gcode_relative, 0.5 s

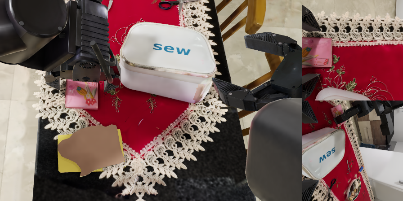R 415 -88 147, 64 59 -49, 73 -67 16, 103. L 450 152 10, 27 -1 -96, -6 -100 0, 85. Camera 1 196 697, 50 -22 -84, -12 -98 18

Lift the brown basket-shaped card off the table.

T1 G91 G1 X-20.1 Y42.5 Z-14.5 A-4.3 B3.6 C11.2 S103.0
T2 G91 G1 X-6.6 Y3.6 Z22.1 A0.1 B-0.1 C-0.4 S84.4
